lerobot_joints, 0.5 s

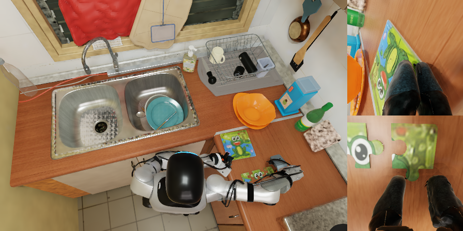R joints -75 -110 116 34 53 17 61, 114 -459 15, 12 4 -99, 32 -95 0, 22. L joints -56 -17 -79 21 18 25 -13, 188 -261 13, 22 -88 -43, -47 29 -84, 0. Camera -118 26 1010, 47 2 -88, 7 -100 2
{"right_j1.pos": -75.4, "right_j2.pos": -110.1, "right_j3.pos": 116.2, "right_j4.pos": 33.7, "right_j5.pos": 52.9, "right_j6.pos": 16.9, "right_j7.pos": 60.6, "right_grip.pos": 29, "left_j1.pos": -56.2, "left_j2.pos": -17.3, "left_j3.pos": -78.9, "left_j4.pos": 21.3, "left_j5.pos": 17.5, "left_j6.pos": 25.3, "left_j7.pos": -12.8, "left_grip.pos": 0}

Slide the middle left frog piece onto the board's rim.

{"right_j1.pos": -79.7, "right_j2.pos": -113.6, "right_j3.pos": 108.8, "right_j4.pos": 28.3, "right_j5.pos": 41.6, "right_j6.pos": 22.5, "right_j7.pos": 66.5, "right_grip.pos": 36, "left_j1.pos": -55.3, "left_j2.pos": -16.2, "left_j3.pos": -80.4, "left_j4.pos": 22.4, "left_j5.pos": 16.5, "left_j6.pos": 27.1, "left_j7.pos": -15.7, "left_grip.pos": 0}
